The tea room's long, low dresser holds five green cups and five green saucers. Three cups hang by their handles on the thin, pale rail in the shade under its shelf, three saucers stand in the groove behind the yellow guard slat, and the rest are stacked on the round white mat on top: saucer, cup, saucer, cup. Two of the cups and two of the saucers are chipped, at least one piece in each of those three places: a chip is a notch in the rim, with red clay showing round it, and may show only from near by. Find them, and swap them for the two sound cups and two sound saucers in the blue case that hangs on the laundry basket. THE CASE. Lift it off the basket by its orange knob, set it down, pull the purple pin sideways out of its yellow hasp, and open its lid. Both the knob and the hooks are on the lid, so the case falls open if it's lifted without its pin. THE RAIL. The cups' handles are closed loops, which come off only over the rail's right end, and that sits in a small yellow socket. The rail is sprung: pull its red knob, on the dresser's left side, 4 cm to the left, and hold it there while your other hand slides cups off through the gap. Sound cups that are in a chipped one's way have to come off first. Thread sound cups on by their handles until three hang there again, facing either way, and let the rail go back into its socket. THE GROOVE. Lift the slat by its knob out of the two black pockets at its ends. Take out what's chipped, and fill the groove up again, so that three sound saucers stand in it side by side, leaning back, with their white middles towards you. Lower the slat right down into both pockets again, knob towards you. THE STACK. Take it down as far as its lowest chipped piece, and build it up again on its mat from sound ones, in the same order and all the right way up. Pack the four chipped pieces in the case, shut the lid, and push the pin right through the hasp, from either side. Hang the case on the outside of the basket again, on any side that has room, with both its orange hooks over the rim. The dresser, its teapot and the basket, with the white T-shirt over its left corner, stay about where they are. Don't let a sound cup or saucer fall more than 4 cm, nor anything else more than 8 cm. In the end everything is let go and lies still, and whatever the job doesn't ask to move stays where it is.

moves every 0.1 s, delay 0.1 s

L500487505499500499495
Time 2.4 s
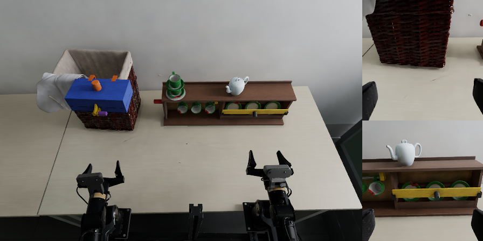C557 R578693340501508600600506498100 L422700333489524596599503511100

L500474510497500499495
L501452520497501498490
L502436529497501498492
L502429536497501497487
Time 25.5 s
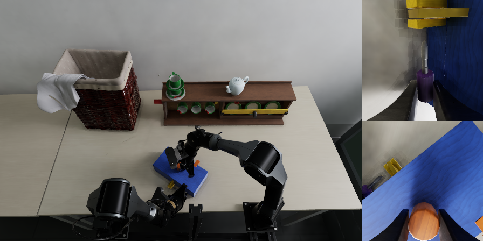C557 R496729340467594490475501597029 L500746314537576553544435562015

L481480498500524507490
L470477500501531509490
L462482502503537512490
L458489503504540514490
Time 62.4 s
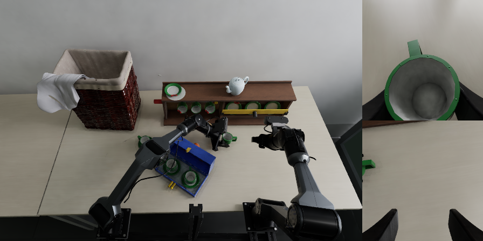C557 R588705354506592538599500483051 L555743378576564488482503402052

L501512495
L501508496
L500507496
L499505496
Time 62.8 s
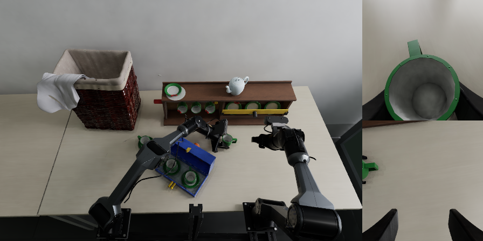C557 R588705354506592538599500483051 L556746377576563487480503402052

L499504497
L499503497
L499503497
L499503497
L500502498
hold
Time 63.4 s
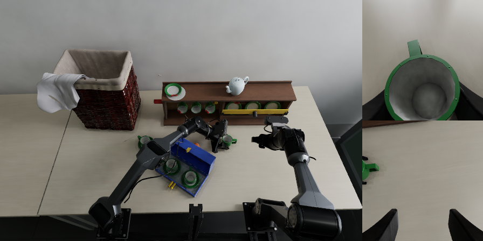C557 R588705354506592538599500483051 L556747377576563487480503402052

hold
hold
hold
hold
L500499500499501500519
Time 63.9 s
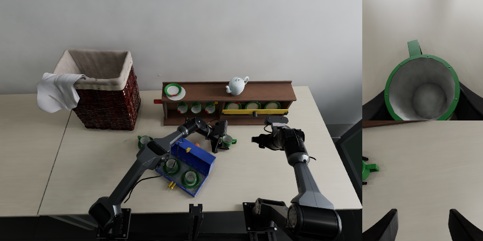C557 R588705354506592538599500483051 L556747377576563486480502402052

L500499500499500500519
L500500500500500500512
hold
hold
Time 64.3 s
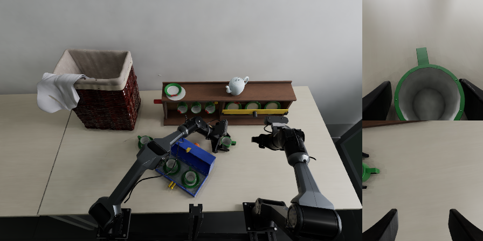C557 R588705354506592538599500483051 L556747377576563485480502402069

hold
L488493504
L478484507
R486498501499489498500 L470472510499497501500
R472497501499478496500 L465463515498494502500
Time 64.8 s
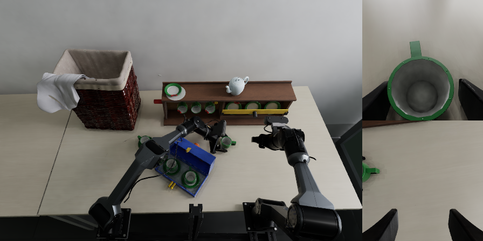C557 R587705354506592538599500484051 L552745376575564485479501402069

R452494501499464493513 L463455517493485505500
R440493500499455490513 L463452517489478508500
R433492499499450489506 L455452514486473510500
R432492498499448488500 L448453512486471511500
